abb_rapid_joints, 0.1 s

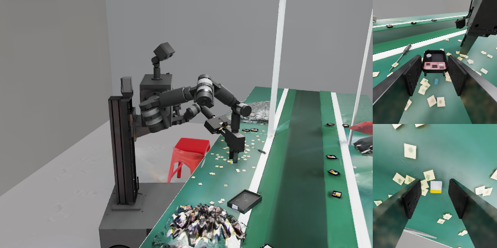R joints 19 74 119 69 -43 52 9, 494 -289 25, 0 1 -100, 28 -96 -1, 41. L joints -104 -110 160 -98 17 60 -24, 501 -117 82, 57 -71 -42, -78 -62 0, 37. Torso joints 445. Base. Head -21 47. Camera 223 -1919 824, 1 94 -34, 100 -1 0
T_ROB_R: MoveAbsJ [19.1,74.3,119.4,68.9,-42.8,52.2,9.0], vmax, fine, tool0;
T_ROB_R: g_MoveTo 40.6;
T_ROB_L: MoveAbsJ [-103.8,-109.5,160.4,-97.9,17.4,60.1,-23.8], vmax, fine, tool0;
T_ROB_L: g_MoveTo 37.2;
Set_torso [445.1];
Set_base [0.0,0.0,0.0];
Set_head [-20.6,46.9];

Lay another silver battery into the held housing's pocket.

T_ROB_R: MoveAbsJ [19.0,74.3,119.4,68.8,-42.8,52.2,9.7], vmax, fine, tool0;
T_ROB_R: g_MoveTo 26.1;
T_ROB_L: g_MoveTo 26.3;
Set_head [-20.5,46.8];
